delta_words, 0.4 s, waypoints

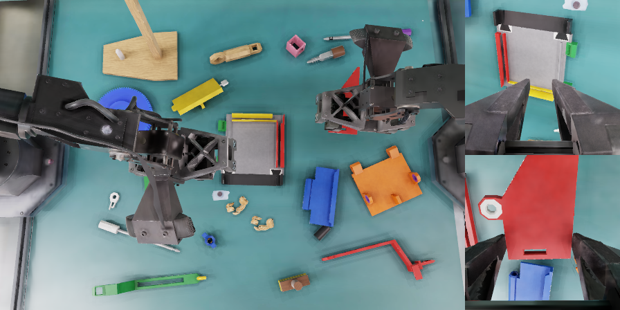R 171 697 218, -15 98 13, 99 16 -5, 53. L -70 622 124, 32 95 1, -95 32 1, 16. Camera 792, -4 97 22, 100 5 0

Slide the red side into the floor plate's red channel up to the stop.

R left 85 up 86 near 70 tipaway 5 ccw 23 tipleft 20 close 41 L right 53 up 108 near 11 tipnear 1 ccw 1 tipright 28 close 1
